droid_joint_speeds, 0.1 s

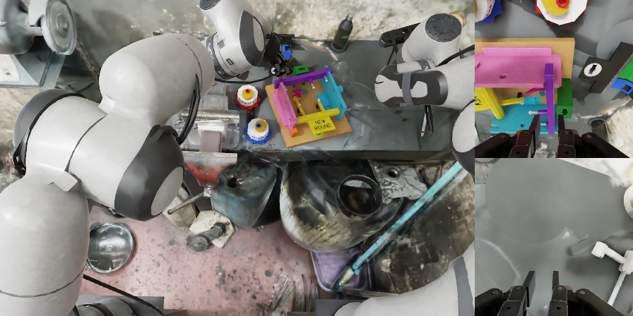R joints -19 38 5 -105 -25 161 -6, 708 -482 69, 32 -17 -93, 17 -96 23, 24. L joints -29 43 1 -84 -45 144 -103, 686 -137 148, 16 -54 -83, 96 28 0, 24. Camera 72 -2 922, 39 0 -92, 2 -100 1

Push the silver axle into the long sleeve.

[0.23, 0.12, -0.28, 0.24, -0.28, -0.15, 0.78, 0.72, 0.00, 0.00, 0.00, 0.00, 0.00, 0.00, 0.00, 0.73]
